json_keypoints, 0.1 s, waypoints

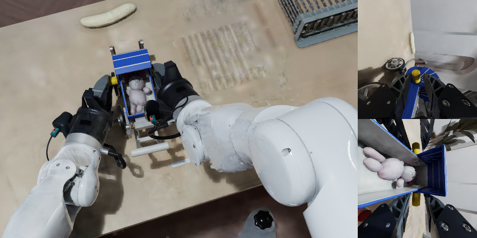R 626 -50 114, 85 23 -48, 50 -2 87, 27. L 626 63 110, 86 -45 -23, 25 -1 97, 27. Camera 175 26 1003, 35 -9 -93, -26 -97 0
{"right": {"points": [524.4, -78.1, 171.5, 614.3, -49.8, 93.5, 637.6, -50.7, 134.2]}, "left": {"points": [522.6, 116.6, 137.6, 632.4, 63.0, 132.7, 620.3, 63.3, 86.9]}}

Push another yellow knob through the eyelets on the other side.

{"right": {"points": [524.4, -77.7, 171.6, 614.2, -49.9, 93.4, 637.7, -50.6, 134.3]}, "left": {"points": [522.5, 116.6, 137.4, 632.7, 63.4, 133.1, 620.3, 63.6, 86.1]}}
